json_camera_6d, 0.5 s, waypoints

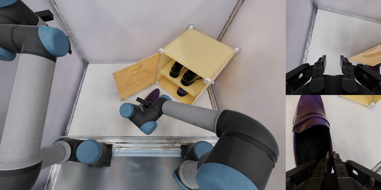R 40 126 902, 43 17 89, 81 35 -46, 6. L -377 -210 627, 5 19 98, 98 -20 -1, 30. Camera 960, -2 -50 -87
{"right": {"position": [0.040, 0.126, 0.902], "rotation": [0.394, -0.919, -0.010, 0.814, 0.354, -0.461], "gripper": 0.006}, "left": {"position": [-0.377, -0.210, 0.627], "rotation": [-0.189, -0.961, 0.200, 0.981, -0.196, -0.014], "gripper": 0.030}}

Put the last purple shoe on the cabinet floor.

{"right": {"position": [0.120, 0.026, 0.942], "rotation": [0.519, -0.853, -0.050, 0.710, 0.463, -0.530], "gripper": 0.000}, "left": {"position": [-0.377, -0.210, 0.627], "rotation": [-0.189, -0.961, 0.201, 0.981, -0.196, -0.013], "gripper": 0.030}}
